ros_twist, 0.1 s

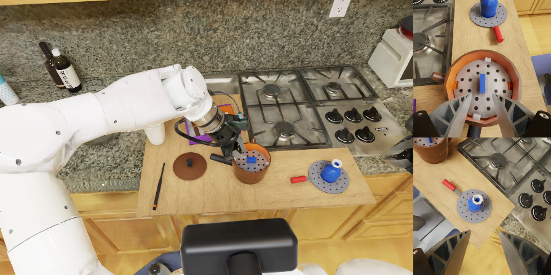R 315 -420 230, 44 18 -88, 68 -71 19, 38. L 428 -82 122, -4 -55 -83, -100 7 0, 27. Camera -21 27 722, 65 -1 -76, -4 -100 -3

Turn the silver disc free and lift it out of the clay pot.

right_twist: {linear: {x: 0.000, y: 0.000, z: 0.000}, angular: {x: 0.00, y: 0.00, z: 0.00}}
right_gripper: {position: 0.038}
left_twist: {linear: {x: -0.009, y: -0.038, z: -0.030}, angular: {x: 0.00, y: 0.00, z: 0.00}}
left_gripper: {position: 0.026}
